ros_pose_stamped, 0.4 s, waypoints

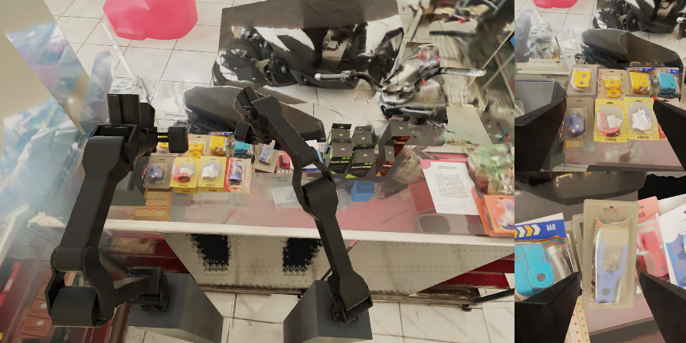R 477 -27 95, 32 -11 -94, -23 -97 3, 55. L 349 256 274, 74 1 -68, 2 -100 1, 86. Camera -124 -20 852, 54 2 -84, 5 -100 1
right_pose: {position: {x: 0.4767, y: -0.0271, z: 0.0950}, orientation: {x: 0.979, y: -0.113, z: 0.168, w: 0.036}}
right_gripper: {position: 0.0551}
left_pose: {position: {x: 0.3492, y: 0.2562, z: 0.2739}, orientation: {x: 0.915, y: 0.009, z: 0.403, w: 0.000}}
left_gripper: {position: 0.0860}

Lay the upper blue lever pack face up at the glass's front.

right_pose: {position: {x: 0.4909, y: -0.0357, z: 0.0481}, orientation: {x: 0.978, y: -0.122, z: 0.167, w: 0.038}}
right_gripper: {position: 0.0571}
left_pose: {position: {x: 0.3492, y: 0.2563, z: 0.2741}, orientation: {x: 0.915, y: 0.009, z: 0.403, w: 0.000}}
